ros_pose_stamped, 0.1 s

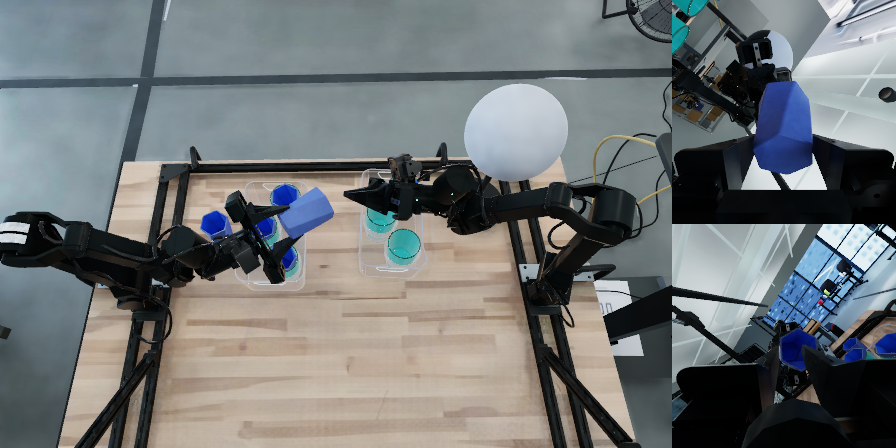R 114 -10 308, -6 97 24, 58 23 -78, 25. L 70 104 291, 35 -91 24, 58 40 71, 55. Camera -285 20 1018, 43 0 -90, -1 -100 -1
right_pose: {position: {x: 0.1143, y: -0.0098, z: 0.3078}, orientation: {x: -0.579, y: -0.211, z: -0.225, w: 0.755}}
right_gripper: {position: 0.0253}
left_pose: {position: {x: 0.0696, y: 0.1038, z: 0.2913}, orientation: {x: 0.524, y: 0.329, z: -0.153, w: 0.771}}
left_gripper: {position: 0.0546}

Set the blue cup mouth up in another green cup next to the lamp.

right_pose: {position: {x: 0.1130, y: -0.0063, z: 0.3116}, orientation: {x: -0.574, y: -0.210, z: -0.223, w: 0.760}}
right_gripper: {position: 0.0262}
left_pose: {position: {x: 0.0738, y: 0.1050, z: 0.2938}, orientation: {x: 0.513, y: 0.320, z: -0.153, w: 0.781}}
left_gripper: {position: 0.0131}
